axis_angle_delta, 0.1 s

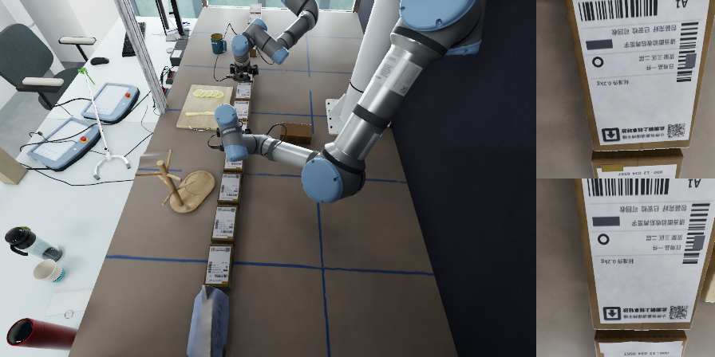R 567 -213 81, 0 -50 -87, 100 0 0, 88. L 571 252 81, 0 -48 -88, 100 -1 0, 87. Camera 408 1111 1003, 1 -57 -82, -100 -3 1

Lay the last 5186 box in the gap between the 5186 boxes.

right position: 0.1 0.0 0.1; rotation: 0.71 -0.69 -0.17 0.1
left position: 0.0 0.0 0.0; gripper: 8.8
